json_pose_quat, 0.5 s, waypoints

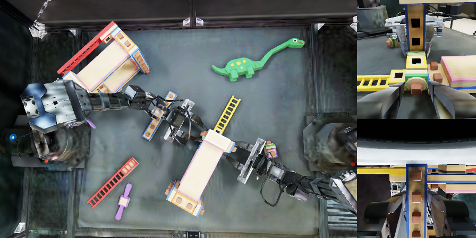R -16 -105 53, 46 87 -17, -89 47 0, 31. L 27 -29 46, -48 -84 -25, -87 50 -2, 30. Camera -6 5 862, 10 6 -99, 0 -100 -6
{"right": {"position": [-0.016, -0.105, 0.053], "rotation": [0.552, -0.396, 0.654, 0.333], "gripper": 0.031}, "left": {"position": [0.027, -0.029, 0.046], "rotation": [0.526, 0.392, -0.688, 0.310], "gripper": 0.030}}

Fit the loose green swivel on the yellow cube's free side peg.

{"right": {"rotation": [0.551, -0.396, 0.654, 0.334], "gripper": 0.000}, "left": {"position": [0.016, -0.036, 0.051], "rotation": [0.522, 0.398, -0.689, 0.305], "gripper": 0.000}}
